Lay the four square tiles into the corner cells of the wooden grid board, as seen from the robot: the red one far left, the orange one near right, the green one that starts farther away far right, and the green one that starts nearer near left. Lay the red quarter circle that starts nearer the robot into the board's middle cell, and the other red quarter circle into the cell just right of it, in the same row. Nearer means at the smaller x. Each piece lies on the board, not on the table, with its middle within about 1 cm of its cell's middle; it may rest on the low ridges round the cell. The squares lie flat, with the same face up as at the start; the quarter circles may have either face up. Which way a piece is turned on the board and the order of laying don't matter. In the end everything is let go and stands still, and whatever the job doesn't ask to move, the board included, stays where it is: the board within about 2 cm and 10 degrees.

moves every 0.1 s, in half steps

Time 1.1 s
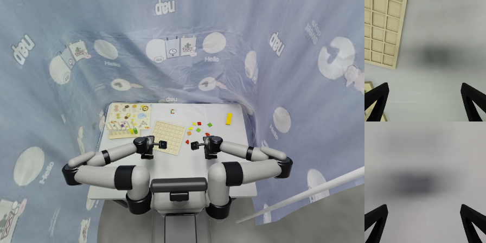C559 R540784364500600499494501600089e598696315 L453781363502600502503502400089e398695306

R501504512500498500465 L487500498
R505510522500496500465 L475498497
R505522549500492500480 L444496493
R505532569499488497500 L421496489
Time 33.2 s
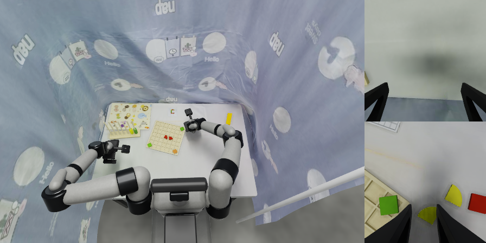C559 R516804424483585550595501531030e559709349 L403780355502600502503502400089e399676281

R611496551531544506500
R573520524516528503500
R544528514511516501500
R517526506505510503500
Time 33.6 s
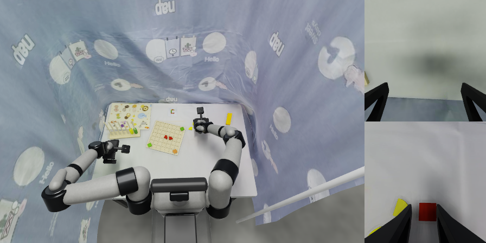C559 R530805431491577564599500514030e560708348 L403780355502600502503502400089e399676281

R510530494
R504518495e485504504
R504506500e486496502
hold
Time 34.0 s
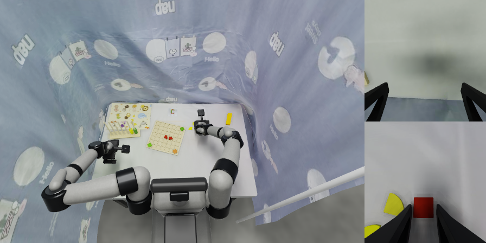C559 R531810430492577563599500512030e558710348 L403780355502600502503502400089e399676281

R498496504
hold
hold
hold
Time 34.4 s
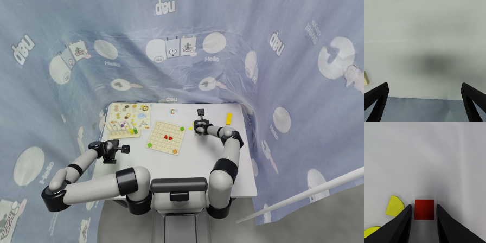C559 R531809430492577563599501512030e558710348 L403780355502600502503502400089e399676281

hold
R502504501
R500508504501502498500
R499508502
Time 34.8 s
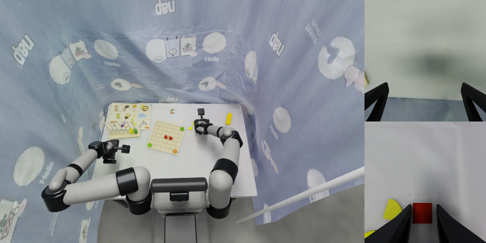C559 R531809431493577564599500511030e558710348 L403780355502600502503502400089e399676281

R495510496
R500508496
R502506496
R501504498
R501504498e490496502
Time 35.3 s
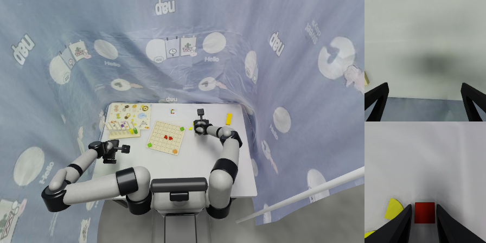C559 R531810431493577564599500511030e557711348 L403780355502600502503502400089e399676281

R501504498e493496501
hold
hold
R506504496
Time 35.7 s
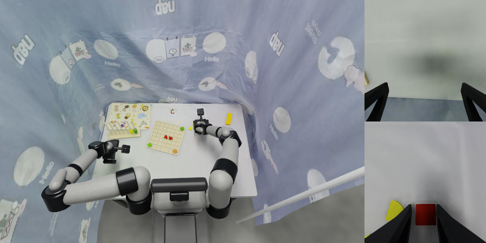C559 R531810431493576564599500511030e556711348 L403780355502600502503502400089e399676281

R504502497
R504502497
R501502498
hold
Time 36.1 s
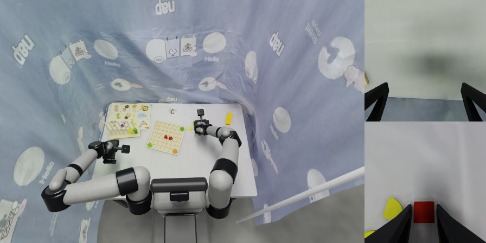C559 R531811431493577564599500511030e556711348 L403780355502600502503502400089e399676281

hold
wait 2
R500502500
R500502500500500500490
R500500500500500500490
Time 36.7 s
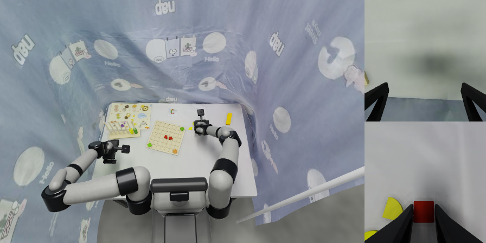C559 R531811431493577564599500511025e556711348 L403780355502600502503502400089e399676281

R499500502500500500494
hold
hold
hold
R500500500501500503507
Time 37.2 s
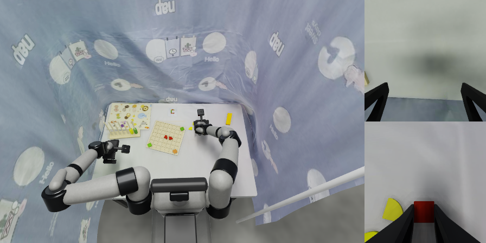C559 R531811431493577564599500511024e556711348 L403780355502600502503502400089e399676281

R500492500
R500486500
R498476499
R504470502
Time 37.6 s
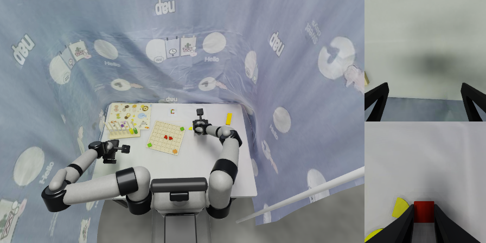C559 R529808431491576564599502512024e556709349 L403780355502600502503502400089e399676281

R477466502501496498500
R446464501499492497500
R404478497499486497500
R367490496500480500500
